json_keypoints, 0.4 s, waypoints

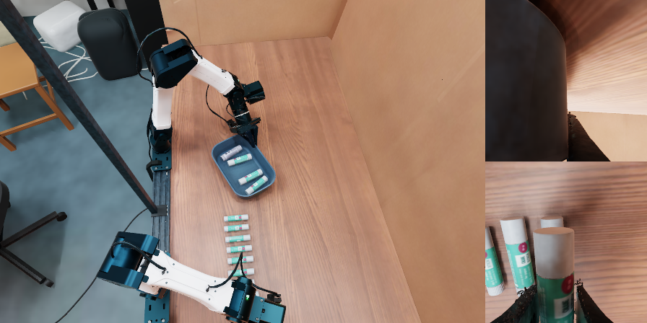R 249 -345 77, 5 -1 -100, -4 -100 0, 22. L 342 208 58, 28 -70 -66, 87 47 -13, 4. Camera 242 -423 1034, 5 50 -87, 99 -10 -1
{"right": {"points": [243.5, -344.6, 196.6, 250.3, -324.4, 76.7, 248.7, -366.3, 76.9]}, "left": {"points": [308.8, 291.5, 136.8, 352.8, 213.1, 56.4, 331.9, 201.9, 59.4]}}

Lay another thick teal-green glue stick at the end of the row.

{"right": {"points": [240.5, -380.5, 154.4, 250.9, -361.8, 34.9, 251.8, -398.4, 34.9]}, "left": {"points": [308.1, 291.9, 132.8, 348.6, 211.8, 52.6, 331.1, 202.5, 55.5]}}
